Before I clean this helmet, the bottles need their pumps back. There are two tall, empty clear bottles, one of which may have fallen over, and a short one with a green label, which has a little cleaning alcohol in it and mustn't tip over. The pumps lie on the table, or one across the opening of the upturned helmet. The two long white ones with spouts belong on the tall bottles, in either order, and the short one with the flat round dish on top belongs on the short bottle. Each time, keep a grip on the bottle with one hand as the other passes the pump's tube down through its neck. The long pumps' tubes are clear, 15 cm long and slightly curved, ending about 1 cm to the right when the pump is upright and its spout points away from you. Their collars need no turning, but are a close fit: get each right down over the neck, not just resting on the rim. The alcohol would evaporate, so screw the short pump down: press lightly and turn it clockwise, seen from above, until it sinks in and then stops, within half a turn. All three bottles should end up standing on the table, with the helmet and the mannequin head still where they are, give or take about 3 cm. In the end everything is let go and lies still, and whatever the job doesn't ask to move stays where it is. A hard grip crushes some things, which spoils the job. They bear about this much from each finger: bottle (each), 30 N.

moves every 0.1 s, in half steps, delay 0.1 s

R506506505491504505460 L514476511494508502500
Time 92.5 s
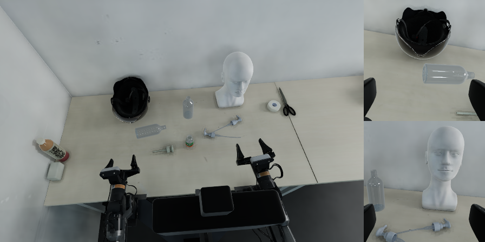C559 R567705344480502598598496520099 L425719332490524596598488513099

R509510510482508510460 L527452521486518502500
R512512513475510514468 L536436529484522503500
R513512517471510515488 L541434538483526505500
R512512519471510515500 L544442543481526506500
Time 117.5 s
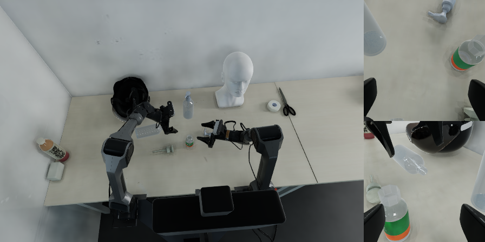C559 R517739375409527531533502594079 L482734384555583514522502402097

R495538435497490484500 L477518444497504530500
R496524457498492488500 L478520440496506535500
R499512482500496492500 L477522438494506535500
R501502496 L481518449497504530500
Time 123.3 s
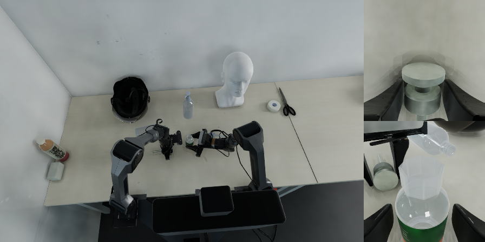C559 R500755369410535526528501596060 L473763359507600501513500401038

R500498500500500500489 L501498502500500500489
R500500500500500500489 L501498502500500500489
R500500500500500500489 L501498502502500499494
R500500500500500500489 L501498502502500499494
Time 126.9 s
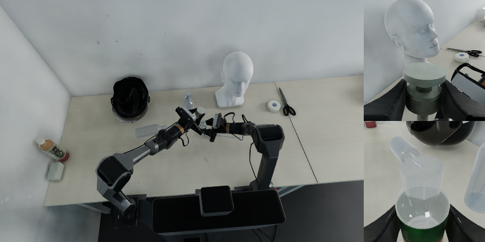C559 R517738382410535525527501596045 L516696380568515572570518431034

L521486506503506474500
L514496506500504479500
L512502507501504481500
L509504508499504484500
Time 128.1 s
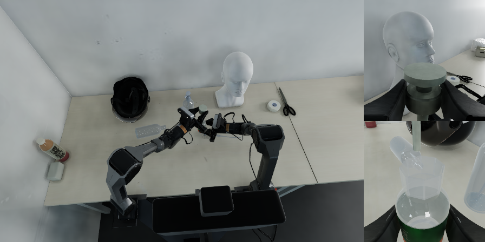C559 R517738382410535525527501596045 L520698384571501571571499429034

L505498494
L503500497
L503504497
L501504498
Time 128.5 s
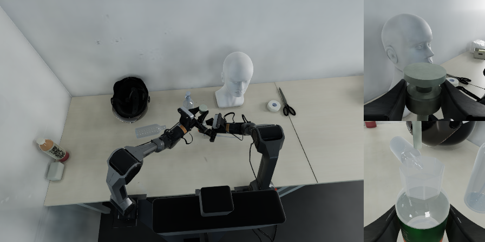C559 R517738382410535525527501596045 L521697384572499570570499428034

hold
hold
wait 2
L504516501
L507532502
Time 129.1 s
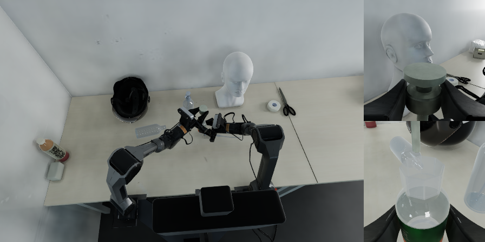C559 R517738382410535525527501596045 L521698384572499570570499428034

L505546503
L501550502
L501548502
L499542502
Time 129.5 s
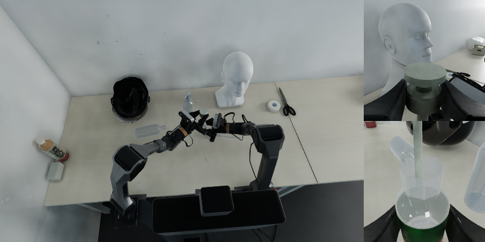C559 R517738382410535525527501596045 L521706384572500569569499428034

L499538504
L499530502
L497516503
L497512503
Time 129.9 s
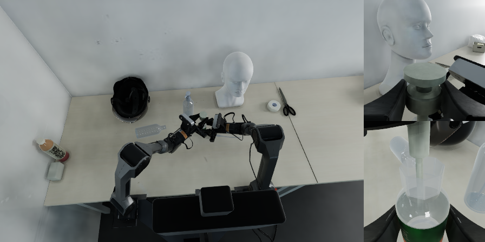C559 R517738382410535525527501596045 L522712384573500569569499427034

L497512503
L497516503
L497518503
L497518505
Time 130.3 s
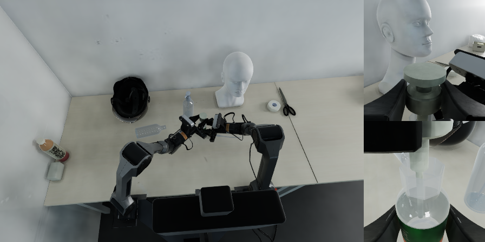C559 R517738382410535525527501596045 L522715384573499569569499427034

L497516505
L497510503
L497504503
L497500503
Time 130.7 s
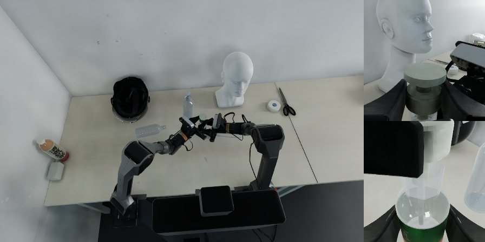C559 R517738382410535525527501596045 L522717384573499569569499427034

L497498503
L497500503
L497500503
hold
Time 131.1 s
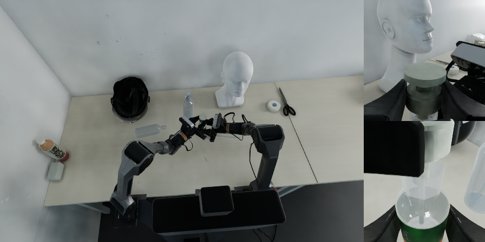C559 R517738382410535525527501596045 L521717384572499569569499428034

hold
L500506500
L500512500
L502516499
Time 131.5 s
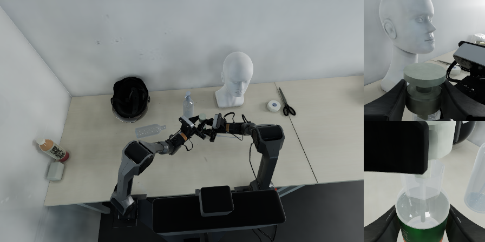C559 R517738382410535525527501596045 L521718384572499570570499428034

L502518499
L502514499
L502514499
L500520500
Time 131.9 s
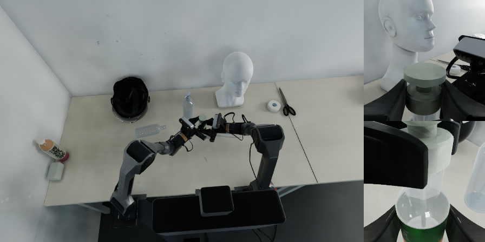C559 R518738382410535525527501596045 L521719384572498569569499428034

L501522502
L499520502
L497518503
L497512503
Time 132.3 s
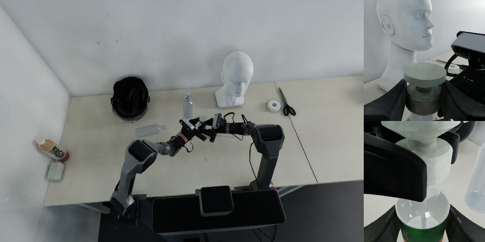C559 R517738382410535525527501596045 L522721384572498569569499428034

L497506503
L497506503
L497504503
L499504502
L499504502
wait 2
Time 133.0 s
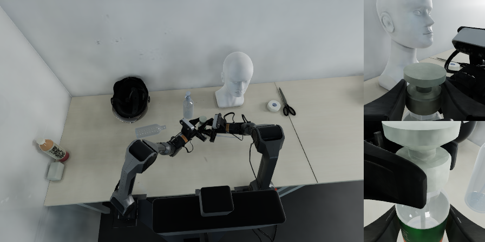C559 R517738382410535525527501596045 L522722384572499569569499428034

hold
L500502500498498501528
L500500500498498501528
L500500500500500500517
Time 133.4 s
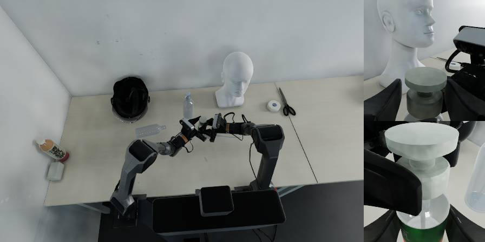C559 R517738382410535525527501596045 L521723384572499570570499428052

hold
L503496497
L503496497
L503496497
L488482474492502500500
L472470454482500501500
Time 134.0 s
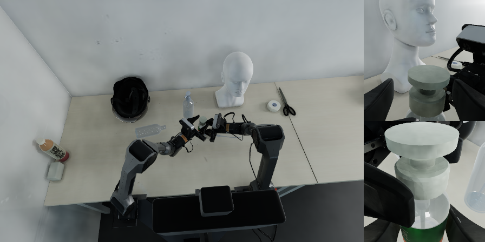C559 R518738382410535525527501596045 L521723384571500570570499429062

L461458441473500500500
L475466458479500498500
L473472454474498497500
L467472445468498497500
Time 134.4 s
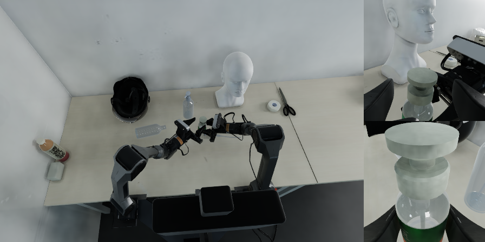C559 R518738382410535525527501596045 L515717377571509570571491430062

L467472445468498497500
L460472445463494495500
L457474440458492494500
L470482455467494495500
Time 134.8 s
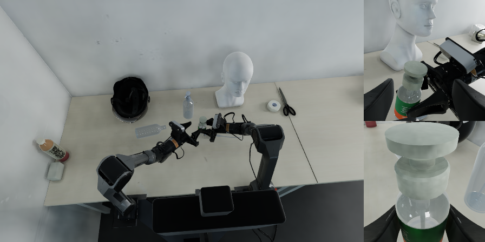C559 R518738382410535525527501596045 L509712368570520569572479434062

R478508482500502500500 L472488463469492495500
R454516464 L472490463467490495500
R442522455499504498500 L471488461467490493500
R439526450 L469490461465490494500
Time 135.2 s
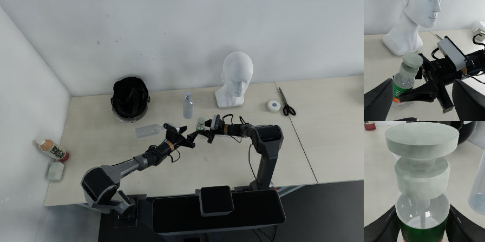C559 R514738380410534526529503596045 L504709362567530568574467442062

R439526450501506498500 L469492461462488493500
R447522457501504498500 L475494466467490495500
R447522455503506497500 L475494466465488496500
R441522451501506496500 L473490466463486495500
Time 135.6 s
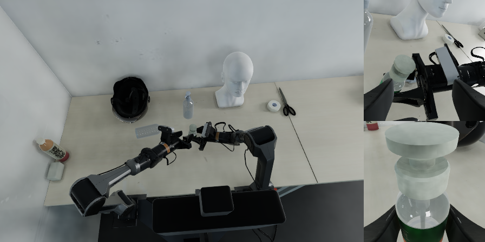C559 R503741372410533528531503595045 L499709356563541565577455454062

R454522459501504496500 L479488473471488494500
R452522458501504496500 L479488471469486495500
R446522454501506496500 L478490469465484494500
R462522463501504496500 L485488477472486496500
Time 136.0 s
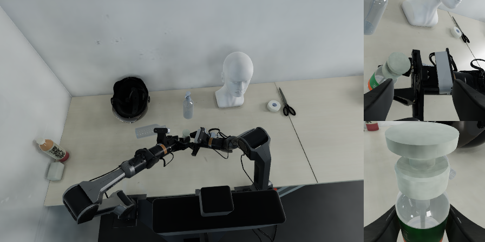C559 R494742365411533532534502594045 L495709351559552561579446470062

R461528460500504494500 L483492478471486500500
R456532459498504494500 L478492477469482501500
R448536451498506494500 L474496475463478503500
R447538449498506494500 L472498475459476504500
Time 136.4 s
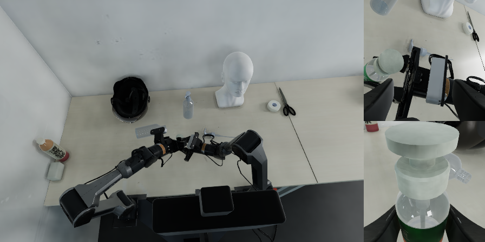C559 R486744359412533535537501593045 L491709348553563556581443488062

R453538456498506494500 L472500477460476506500
R459536462501506496500 L473502479460474506500
R464534469 L473508481459472508500
R465532475502504499500 L474516483457472511500
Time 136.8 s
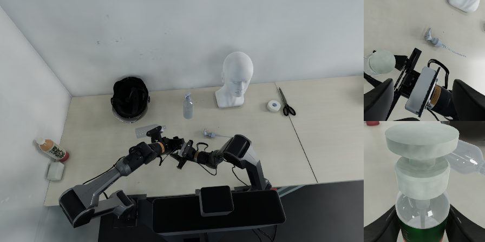C559 R479750352415536538541502591045 L487709344544576548583446510062

R470528478 L475520487458470513500
R473524481502502499500 L476520489458470513500
R478518482 L476522490458470515500
R481514485 L476524490459470517500
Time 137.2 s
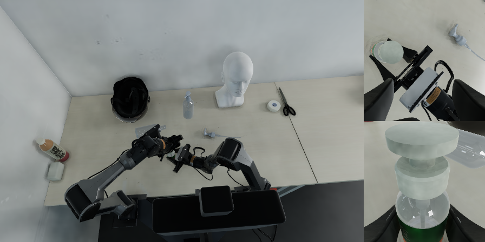C559 R475754349416536541544502590045 L482712342531588536584457534062

R488510489 L475530495460470518500
R491506492 L475534499462470520500
R494504493 L477538507469476516500
R494504493 L481538512478482511500
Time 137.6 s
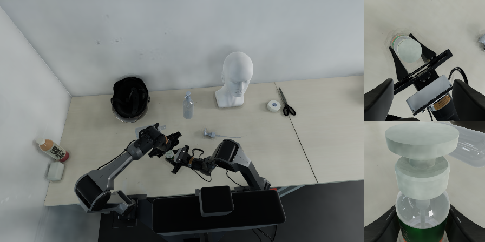C559 R474755349416536541545502589045 L478717343516596521580475554062

R494504493 L486534515484488509500
R493504492 L491526513487490506500
R496504493 L493520511489492505500
R498504494 L494516508491492505500
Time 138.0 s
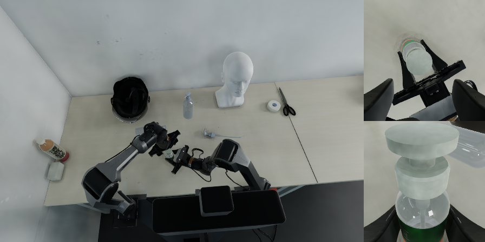C559 R473755349416536541544501590045 L476723345510598514578483561062

R499504496 L495514506492494502500
R499504496 L495512506492494502500
R499504498 L495512506493494504500
R501504498 L495512506493494504500
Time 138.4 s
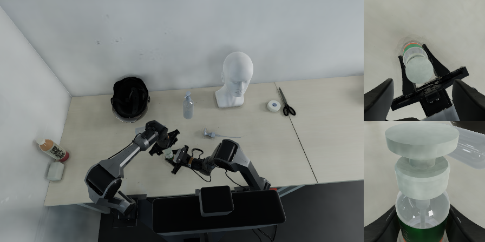C559 R473755348416535541544501590045 L475726347508599511576487563062

R502504499 L497508503494496502500
L496502501496496501500
hold
hold
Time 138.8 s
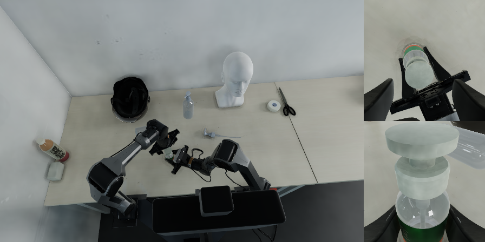C559 R473755348416535541544501590045 L475727348507599510576488564062

hold
hold
hold
hold
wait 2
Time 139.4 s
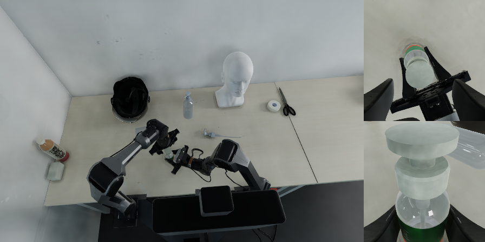C559 R473755348416535541544501590045 L474727348507599509575489565062

hold
hold
L500514500497500503494
L500530500493500504494
L500538500491500505495
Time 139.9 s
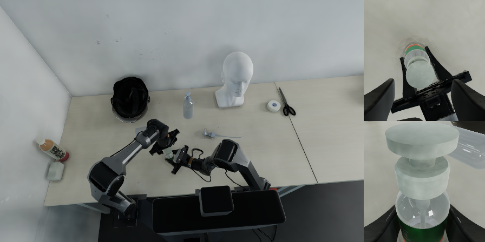C559 R473755348416535541544501590045 L475728347506600508575490565058

L500536500493500504500
L499532498493500504500
L499522498
L499520498
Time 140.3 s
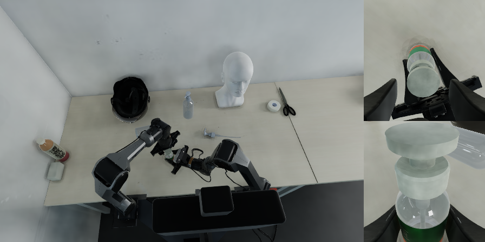C559 R473755348416535541544501590045 L474733347503600503575496566055

L498520499499500502500
L498524501497500503500
L498524501
L498524501497502503500
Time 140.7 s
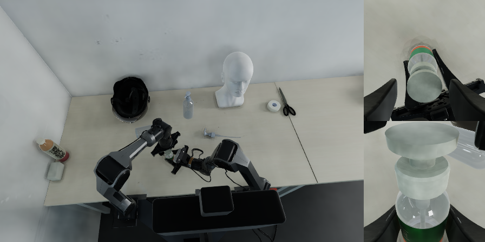C559 R473755348416535541544501590045 L474735347501600501575498566055

L500516500
L499512498
L499506498
L499506498
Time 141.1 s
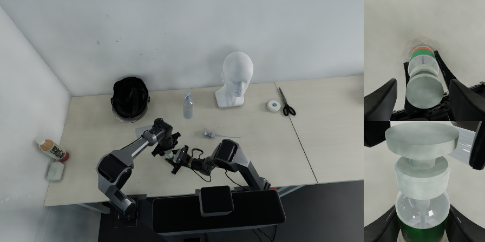C559 R473755348416535541544501590045 L474737347500600499575500566055

L500506500
L500506500
L498504499
hold
hold
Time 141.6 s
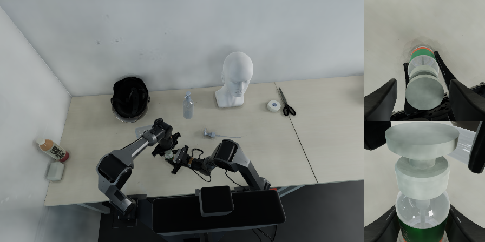C559 R473755348416535541544501590045 L474738347500600500575500566055

hold
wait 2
L500498500500500500495
L500500500500500500495
L500500500500500500495
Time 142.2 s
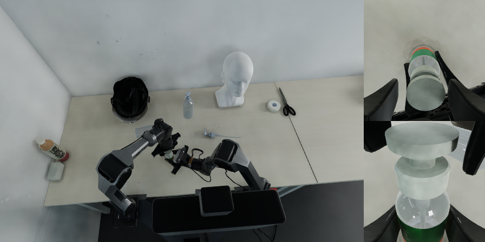C559 R473755348416535541544501590045 L474738347500600499575500566051

L500500500500500500495
L500500500500500500495
L500500500500500500495
L500498500500500500495
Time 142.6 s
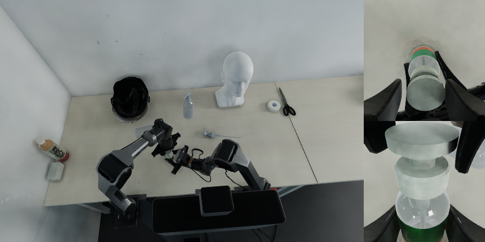C559 R473755348416535541544501590045 L474738347500600499575500566044

L500500500500500500495
L500500500500500500495
L500500500500500500495
L500500500500500500495
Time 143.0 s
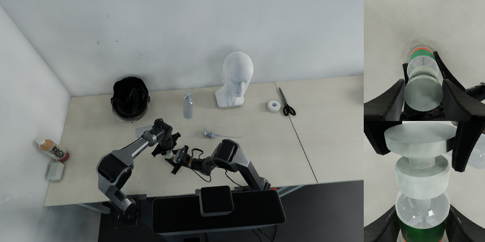C559 R473755348416535541544501590045 L474738347501600500575499566038

L500500500500500500495
L500500500500500500495
L500502500500516500508
L502506501500532500500
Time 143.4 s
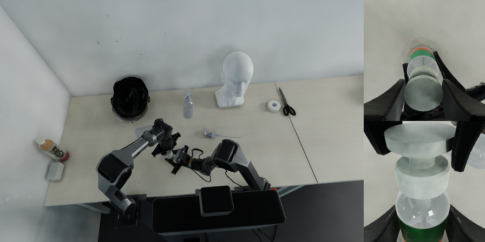C559 R473755348416535541544501590045 L474738347501600500576499566038

L502504501501572502500
L500504500501606502500
L500504500501630504500
L500504500501638504500
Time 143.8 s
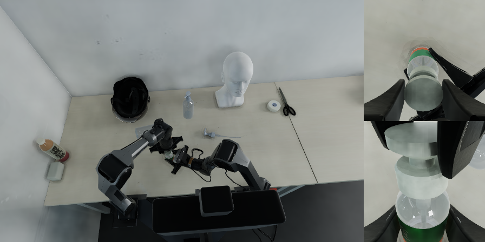C559 R473755348416535541544501590045 L475738347501600500596499529038

L499504498501638504500
L498504499501640504500
L498504499501642504500
L498504499501642504500
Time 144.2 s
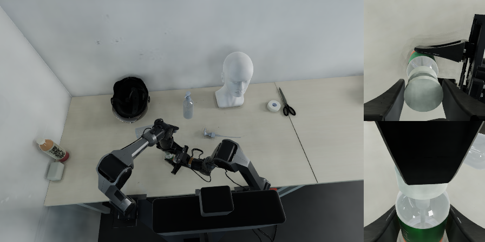C559 R473755348416535541544501590045 L475738347501600500589500454038

L497504497501644504500
L495504497501644504500
L496504499499598504500
L496502499499554502500
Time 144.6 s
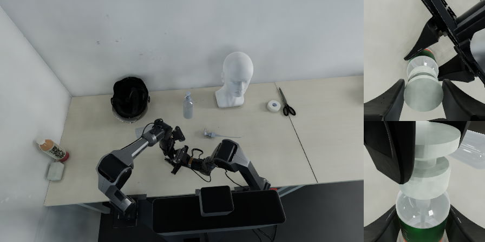C559 R473755348416535541544501590045 L475738347501600500532500405038

L496502499499520502500
L498502501501510502500
hold
hold
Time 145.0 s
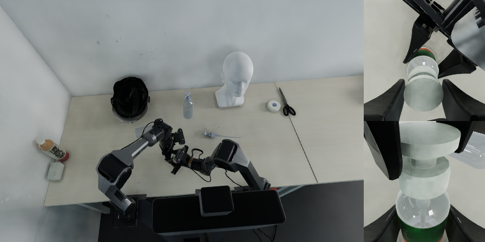C559 R473755348416535541544501590045 L475738347501600501518500402038

hold
hold
hold
hold
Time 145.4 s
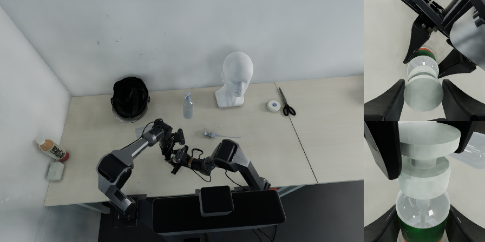C559 R473755348416535541544501590045 L475738347501600501517500401038

hold
R500500500500502500536 L498502501500500500524
R500500500500502500536 L498502501500500500524
R519494501503502491523 L511474509503498497513
R537486499504500480500 L526448515507496494500
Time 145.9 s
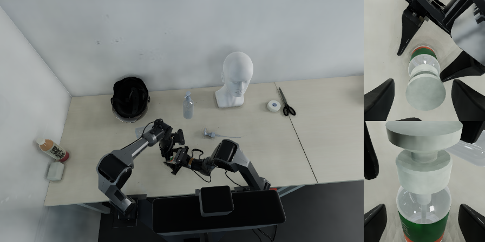C559 R474757348416537540543500590078 L474738347500600501515501401061

R546482501505500475500 L532430522510496493500
R553476511506502473500 L521438542516494497500
R559476522508504470500 L508448562521492502500
R558476526506504473500 L500458569525492505500
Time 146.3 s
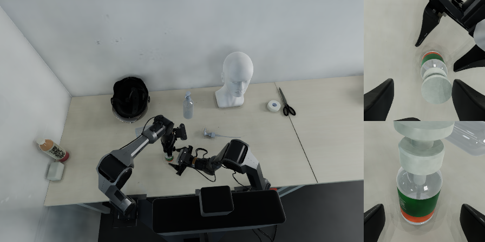C559 R481755347423549540541492591079 L477730353501600507516507401061

R562478531506506471500 L487482573518490511500
R565476537504506472500 L475500576515488514500
R563476537504506472500 L471510576511488515500
R567478540502506472500 L467516577511488515500
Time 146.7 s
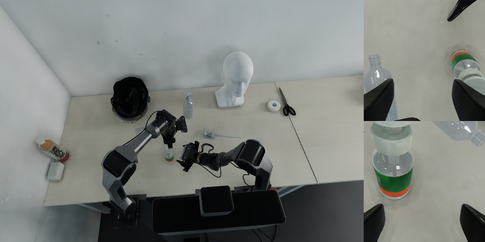C559 R492753351434561542541483589079 L475729365493598517517518403061

R565476543503506470500 L467520577511486515500
R561474544502506472500 L468520572509486516500
R559470549502504472500 L470522574513486517500
R562468554498506473500 L471522578515486516500
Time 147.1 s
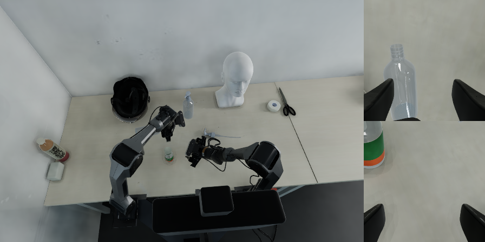C559 R504751356448573543539476589079 L469734377481596521519524405061

R557470552498506473500 L474520575517486516500
R560470555494506473500 L486508550513490509500
R563470556490506474500 L496496528511494501500
R552470549491502478500 L504490513507496496500
